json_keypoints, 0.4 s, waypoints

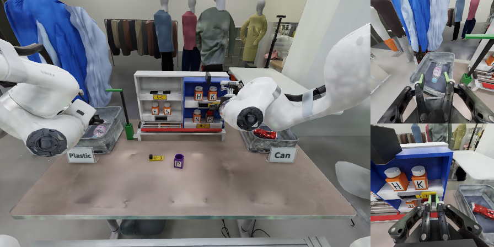R 624 -173 209, 93 -1 -37, -1 -100 1, 14. L 516 419 206, 87 34 -35, 36 -93 0, 59. Camera -58 15 561, 83 -3 -55, -2 -100 2
{"right": {"points": [512.6, -171.6, 253.5, 624.1, -155.9, 208.6, 623.8, -190.2, 208.9]}, "left": {"points": [411.2, 377.9, 247.2, 530.4, 381.9, 205.6, 502.0, 455.3, 205.7]}}

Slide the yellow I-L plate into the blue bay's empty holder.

{"right": {"points": [513.4, -152.7, 254.3, 624.6, -141.8, 209.6, 624.8, -161.8, 209.7]}, "left": {"points": [411.3, 378.0, 247.5, 530.4, 382.0, 205.9, 502.3, 455.1, 206.0]}}
